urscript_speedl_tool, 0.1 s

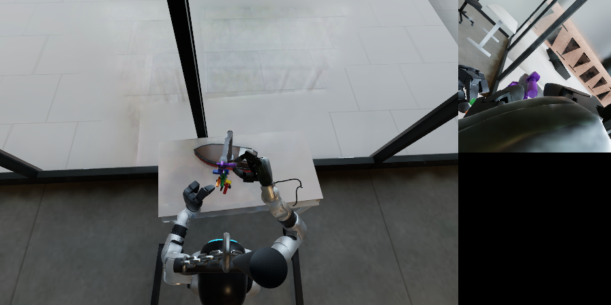R 32 719 288, -99 6 14, 5 -72 69, 24, tips -29 69 132, -24 95 129, -57 44 58. L -59 887 260, 83 -10 55, -4 -99 -12, 21, tips 23 62 121, 22 87 124, 50 34 46. Camera 1100, 1 91 42, 100 -1 0

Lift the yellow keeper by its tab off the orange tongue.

speedl(in_tool([-0.002, -0.001, 0.014, 0.00, 0.00, 0.00]), a=5) # right
rq_move(177) # right
set_thumb([0.000, 0.000, 0.000]) # right
set_index([0.000, 0.000, 0.000]) # right
set_middle([0.000, 0.000, 0.000]) # right
speedl(in_tool([0.000, 0.000, 0.000, 0.00, 0.00, 0.00]), a=5) # left
rq_move(179) # left
set_thumb([0.000, 0.000, 0.000]) # left
set_index([0.000, 0.000, 0.000]) # left
set_middle([0.000, 0.000, 0.000]) # left
